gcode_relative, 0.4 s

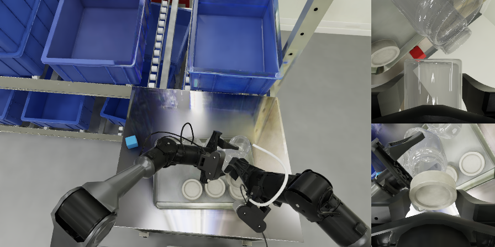R 242 -80 215, 32 34 -88, -45 -76 -46, 72. L 325 -67 136, 14 -88 -45, 77 -19 60, 74. Camera 73 58 819, 48 3 -88, 7 -100 1

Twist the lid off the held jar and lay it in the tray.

T1 G91 G1 X-5.2 Y2.1 Z4.5 A0.8 B0.2 C-1.8 S57.2
T2 G91 G1 X-1.6 Y4.6 Z3.1 A-0.5 B0.7 C0.0 S57.1
